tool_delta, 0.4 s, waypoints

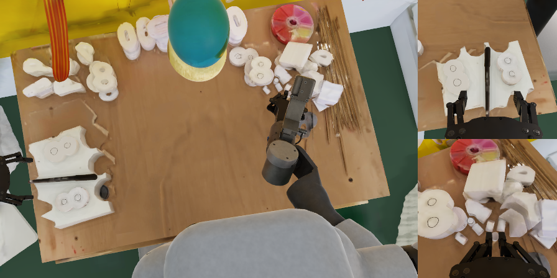R 191 1217 296, 21 67 71, 96 0 -28, 10. L -383 1109 89, 74 67 5, 7 0 -100, 71. Camera 1248, 0 99 16, 100 0 0

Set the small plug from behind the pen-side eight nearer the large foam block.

R509500478500500500493 L500500500500500500501
